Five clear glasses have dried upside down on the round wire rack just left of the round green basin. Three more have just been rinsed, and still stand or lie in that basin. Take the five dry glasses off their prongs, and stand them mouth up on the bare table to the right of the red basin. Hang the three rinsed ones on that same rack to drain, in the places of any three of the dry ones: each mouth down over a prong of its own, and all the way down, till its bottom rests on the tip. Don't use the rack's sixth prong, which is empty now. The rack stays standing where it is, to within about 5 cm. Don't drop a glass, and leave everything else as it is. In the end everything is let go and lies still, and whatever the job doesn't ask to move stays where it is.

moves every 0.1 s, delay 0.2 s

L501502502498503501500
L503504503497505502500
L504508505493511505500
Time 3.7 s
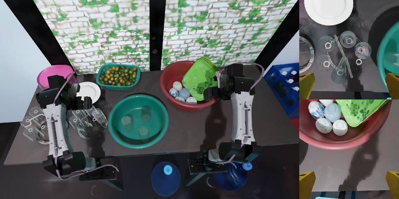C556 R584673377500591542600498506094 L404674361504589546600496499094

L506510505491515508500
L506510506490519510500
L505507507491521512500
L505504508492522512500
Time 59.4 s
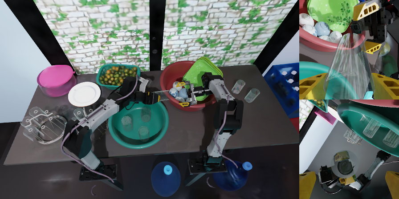C556 R536694389404527498517556419093 L505684381589538525544444430055

R490491501499498507500 L510497501498501495490
R492490500499498505500 L507497500498501497490
R494490500501499504500 L504497499
R495487500502499504500 L503494499
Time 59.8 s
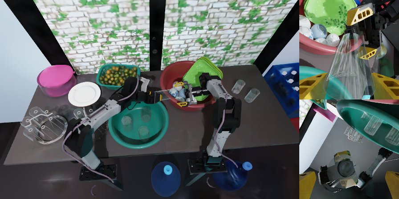C556 R534695390403523496516554417093 L508685382590535525542441431055

R496487499502499504500 L503494499
R496487498502499503500 L503493499
R496487499502499503500 L503494499
R497488499503499503500 L503494500
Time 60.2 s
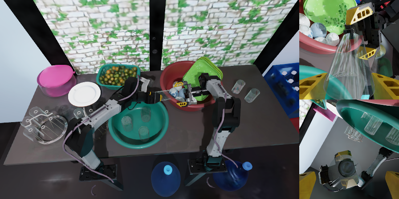C556 R533695390403522495516553417093 L508685382590535525542440432055

R498489500503500502500 L502494500
R499491501 L501494501
R500493500 L501494502
R500493500 L501495502
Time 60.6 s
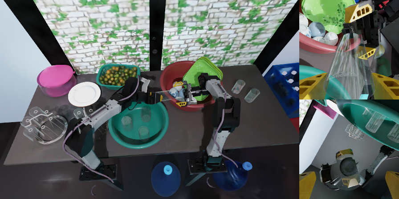C556 R532694390402520495515553417093 L508685381591534524541439432055

R500494499 L501495502
R500496499 L500495502
R500497499 L500495501
L500496501
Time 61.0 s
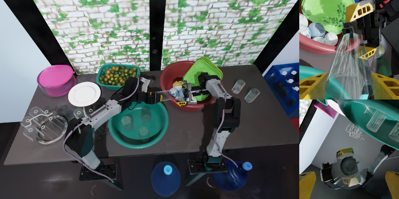C556 R532693390402520495515554417093 L508685381591534524541439432055

L500497501
L500498501
hold
hold
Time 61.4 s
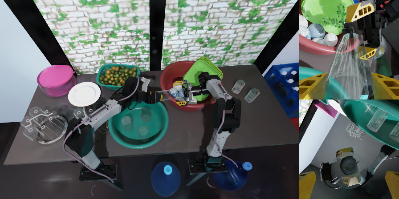C556 R532692390402520495515555418093 L509684381591534524541440431055

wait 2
R490500497500499499493
R481499495500499499493
R477500490496499499500
R486504490490501499500
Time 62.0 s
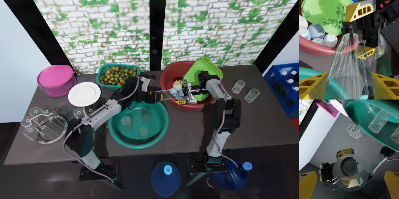C556 R530691391402520496516560422089 L509684381591533524540440431055

R490509494487502498500
R491512497489502498500
R490511497491501498500
R491510496491501498500
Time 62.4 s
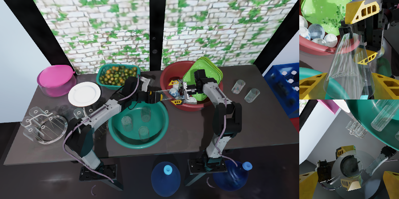C556 R524688389402519495516562423087 L509684381591533524540440431055

R492509497492501497500
R493510497493501497500
R493510498495502497500
R494510499495502498500
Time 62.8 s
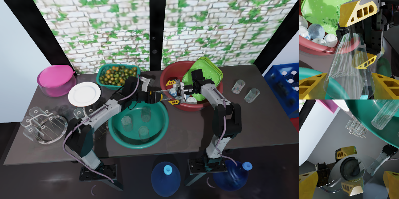C556 R521688389402518493517559421087 L509684381591533524540440431055

R497511498494502498500
R500512498493502497500
R501512499494502497500
R501511499496501497500
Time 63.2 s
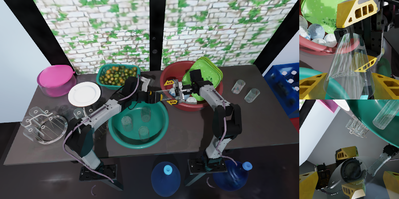C556 R518688388402518493516559421087 L509684381591533524540440431055

R501511499496501498500
R501511499497501498500
R501510499497501498500
R501507500
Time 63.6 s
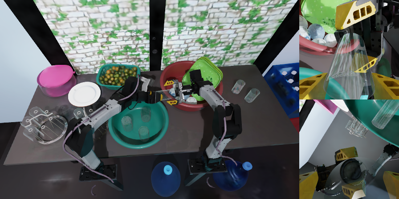C556 R519689388402519493516557420087 L509684381591533524540440431055

R500504501
R500503500
R500503500
R500502500
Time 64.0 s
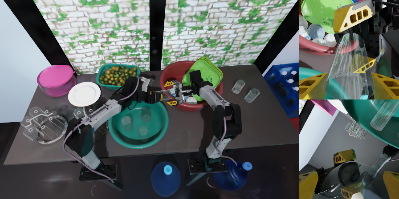C556 R519690388402520494517556419087 L509684381591533524540440431055

hold
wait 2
R500501500500500500460
R500501500500500500460
R500501500500500500460
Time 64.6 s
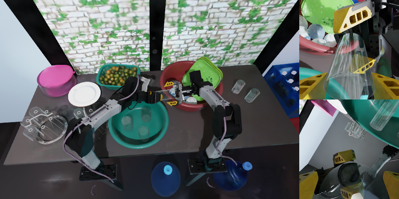C556 R519690388402520494517556419076 L509684381591533524540440431055

R500501500500500500460
R500501500500500500460
R500501500500500500460
L500500499500500500530
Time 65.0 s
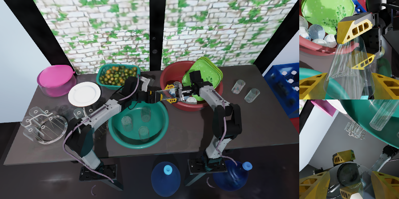C556 R519690388402521494517556419054 L509683382591533525541440431055

L499500499500500500530
R503500504 L495496499500499500523
R505496507 L491493499501499500500
R519496511502502500490 L477491495501498501500
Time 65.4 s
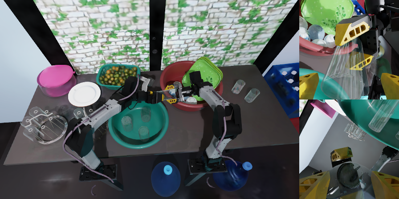C556 R519692388403522495517554418054 L509683382591533524540440431083

R532492515507504499490 L464490491502498503500
R531487516511504499490 L464490492503498503500
R533481513516505496490 L463499490504499506500
R535477507517506493490 L461514487501500511500
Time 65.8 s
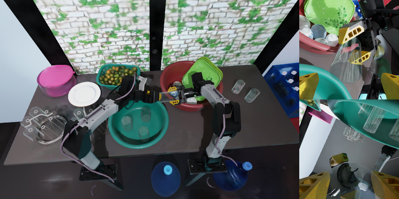C556 R525696388403525495516545412054 L503679381591533526541440431083

R540476505518507490490 L455521488501499514500
R544473505520508488490 L453519489504499514500
R544470504522508487490 L454517489505499514500
R544472504521507485490 L453518489505499515500
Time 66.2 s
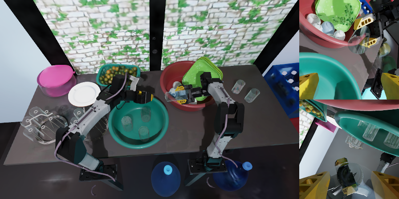C556 R537696389406535504514547413054 L492679379587541528548444432083

R544474504520507484490 L453518490505500515500
R544476504520507483490 L453517491506500515500
R545478504520507482490 L453515492506500515500
R546478503519506481490 L454512491507500516500
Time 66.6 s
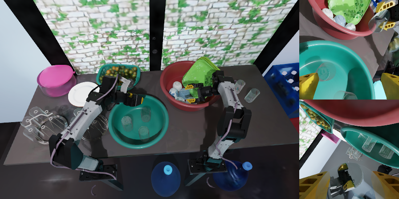C556 R551693390413547517514554417054 L478680376581550530555452431083

R546478503518506480490 L453512491507500516500
R546479504518506480490 L453510492507500516500
R546479503517505479490 L453509492506501516500
R546479504516505478490 L453508492506501516500
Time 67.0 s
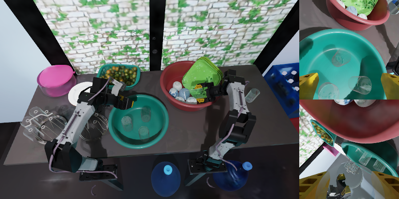C556 R566692390425560529518560422054 L464683373574559532561462431083

R547479504516505478490 L454505493507502516500
R547479505516505477490 L454503492507503517500
R548479506515505477490 L454504491506503517500
R549479507515504476490 L453505491505504517500
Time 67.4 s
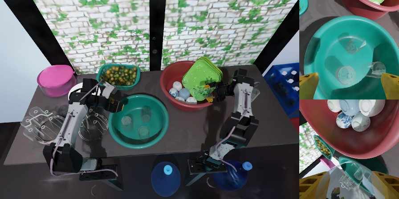C556 R580691391440570538524562425054 L450686371565568533566470431083

R550482507513504476490 L453507491504504516493
R551484508511503476490 L454508491503505516492
R551485509510503476490 L454509490501505516500
R551486510509503476490 L455510490500505515500
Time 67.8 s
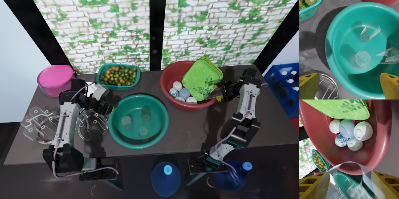C556 R594691392456577547533562429054 L435686369556575535569481430078

R551490510507503477490 L454511490500506515500
R552492510506502477490 L455511488499506514500
R553492511506502476490 L455511487498507514500
R553492511505502476490 L456511487498507513500
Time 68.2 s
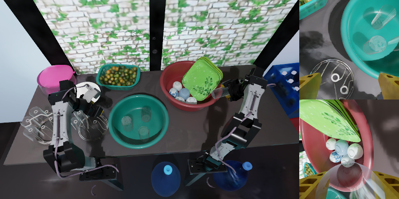C556 R608690395474581552543558431054 L421687366547581535570491429076

R552493512504501476490 L455513486497508513500
R553495513503500476490 L455513484496508512500
R551496513502500477490 L457513484496508512500
R550499514501499477490 L458515483496509511500
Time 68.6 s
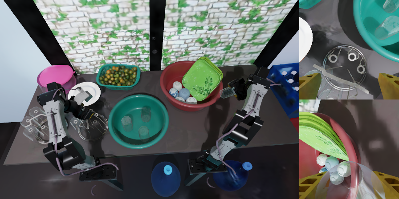C556 R622693398491583555552551432054 L407688363538586533568498427076

R549501515500499477490 L458516482496509510500
R548501515500498477490 L460517482495509509500
R544505516499497478490 L464523483495510507500
R542508518498496478490 L467528484496511506500
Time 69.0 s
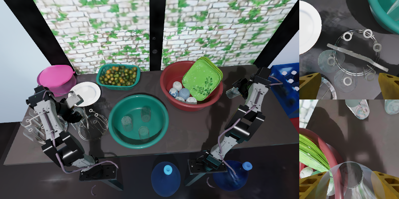C556 R634698403505584554562539432054 L393691360531590531564504424076

R537509518497496480490 L472530484496511504500
R532513519496495481490 L481528487496510503500
R528515521496493482490 L491527488495508501500
R525514522496493482490 L496525489494507499500
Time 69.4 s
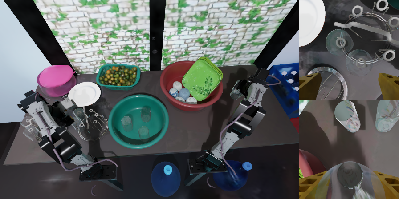C556 R643707408516585550570526434054 L381695358526592529558509419076

R519513520496492484490 L499522488494504498500
R516508518497493485490 L500520488494502497500
R515503515498494487490 L502517489494501497500
R514501513499496488490 L503516489494501497500
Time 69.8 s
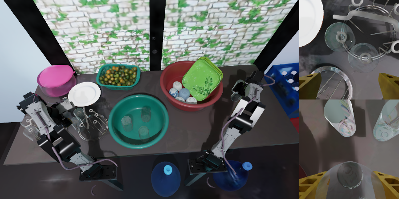C556 R647717413521586547578514439054 L379698358526593528553511416076

R513500512500497490490 L503516489494500497500
R512498510500497491490 L503516489494500497500
R509496507500498493490 L502513491495500498500
R509496507500498493490 L501508494497500499500
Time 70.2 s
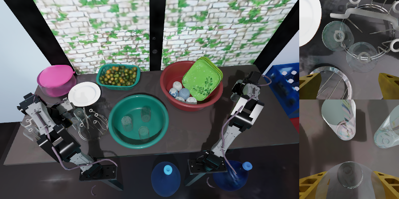C556 R649722416525585546582507443054 L379700357526593526552509415076

R509496508500499493490 L501504497
R509498509500498493490 L500502499
R509500509499498493490
R509497508500499493490
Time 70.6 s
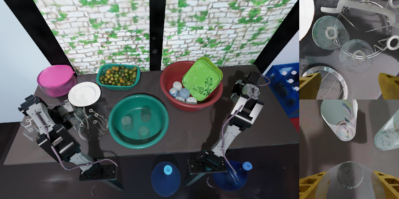C556 R649723417526585545583505444054 L379702355527593523552506415076

R509493507501500494490
R509489507502500494490
R509489506502500495490
R509489506502500495490
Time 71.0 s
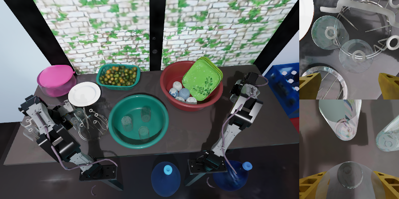C556 R649726418526586544584502446054 L379702355528593523552506415076

R509489505502500495490
R508490505502500496490
R507491505501500497490
R505492504
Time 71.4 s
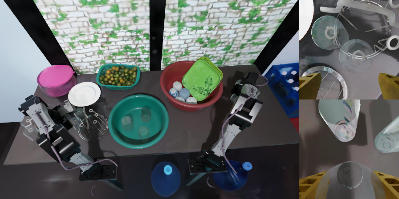C556 R649725419528585544584501446054 L379702355528593523552506415076

R503495502
hold
hold
hold
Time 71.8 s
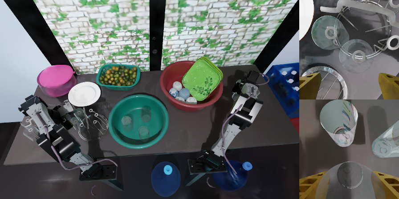C556 R651723420530584546584499446054 L379702355528593523552506415076

hold
hold
hold
hold
hold
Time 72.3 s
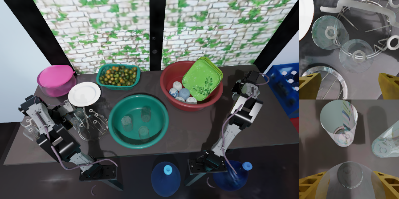C556 R651723420530584545584499446054 L379702355528593523552506415076

R499509499501500499490 L506511501497500498493
R499516498 L510520502494500496493
R498523495500501499490 L514524502492500495500
R494526490497500501490 L511517502494500497500
R495523491497500501490 L508513502496499499500
R496519494 L505511503
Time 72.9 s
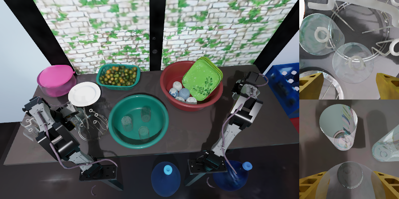C556 R652724421532582548584499446054 L381708355531593519552499415069

R496519494 L505512502
R496520493497500501490 L505510502
R495520493497500501490 L505509502
R495519493497500501490 L505508502
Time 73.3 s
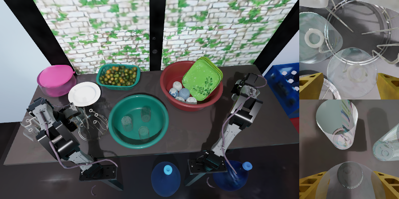C556 R652727421532581548584499446054 L382713356532593517553498415069

R495518493497500501490 L505509502
R495518494497500501490 L505508502
R495517494497500501490 L504505502
R495516494497500501490 L504503501
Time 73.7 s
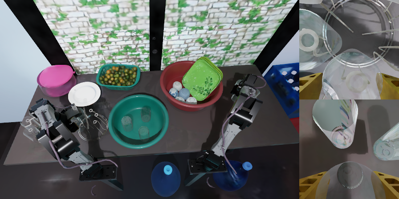C556 R652728421532582548584499446054 L383716356532593517553498415069

R495514494 L503501501
R494514494 L503501501
R494513494 L503500501
R494513494 L503500501
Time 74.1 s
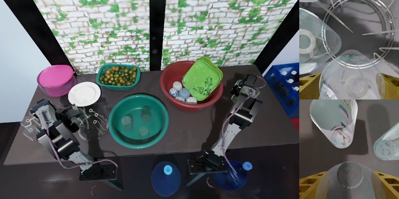C556 R652729421533582547584498445054 L383717356532593517553498415069

R495510495 L502500501
R497505498
R498504498
R498504498
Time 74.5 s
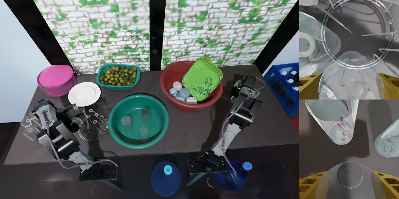C556 R651731420532583546584498445054 L384717357532593516553497415069

R498504497
R498504497
R498504497
R499500500500500501531 L500500500501500500460
R501496502500500500531 L500500500500500500460
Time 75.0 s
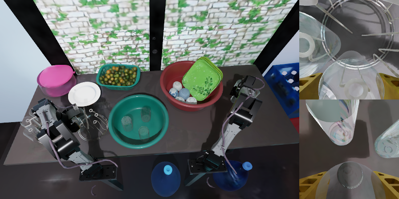C556 R651731420533582547584498445054 L384717357531594516553497415069

R501492502501500500524 L499497501501500500460
R502488502 L499494502501500501460
R498467496 L500476500503500502460
R494445491503500499500 L501459499504500503490
